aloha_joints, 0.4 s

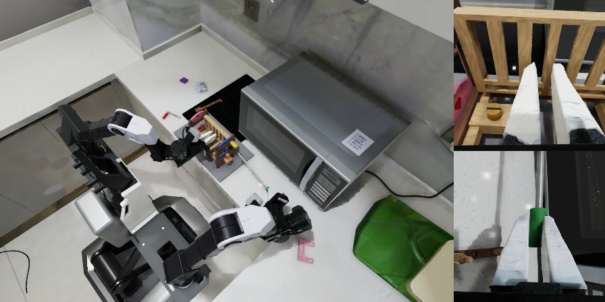R joints -23 123 -52 -13 62 -110, 402 -338 97, 58 71 -39, 64 -10 76, 16. L joints -57 144 -63 -74 57 -8, 410 -12 105, 100 0 -3, 0 -100 -1, 14. Camera 37 -514 989, 35 39 -85, 74 -67 0
[-0.990, 2.521, -1.108, -1.293, 0.988, -0.148, 0.14, -0.406, 2.147, -0.908, -0.222, 1.077, -1.922, 0.15]

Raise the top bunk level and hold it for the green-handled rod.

[-0.990, 2.521, -1.108, -1.293, 0.988, -0.148, 0.14, -0.348, 2.180, -0.827, -0.482, 1.121, -1.957, 0.00]
